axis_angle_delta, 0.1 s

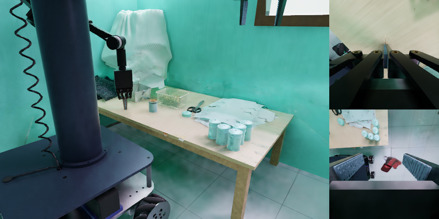R 316 -492 444, 3 2 -100, 2 -100 -1, 84. L 365 210 15, 1 -1 -100, 89 -45 1, 0. Camera -319 -758 452, 67 65 -36, 70 -72 0

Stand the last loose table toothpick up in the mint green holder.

right position: 0.0 0.0 0.0; rotation: 0.80 -0.50 -0.34 0.1
left position: -1.3 0.4 0.0; rotation: 0.00 0.00 -1.00 14.0
